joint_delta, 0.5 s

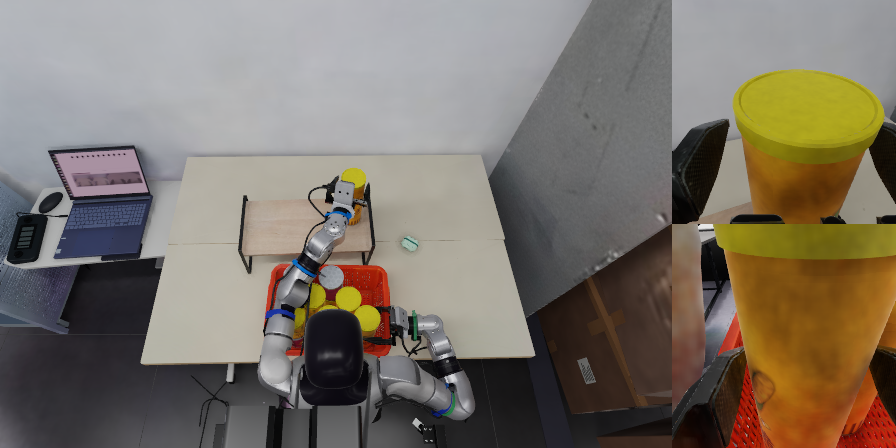R joints 16 -52 -10 -33 46 7 72, 146 -88 146, 6 99 -14, 100 -6 -2, 67. L joints -99 9 -31 46 -55 30 24, 498 -59 329, 95 -32 -6, -32 -95 0, 81. Camera -129 11 1174, 50 -2 -86, -3 -100 1

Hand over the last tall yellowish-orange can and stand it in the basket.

R499509511500485484502514 L498494496513506486491473
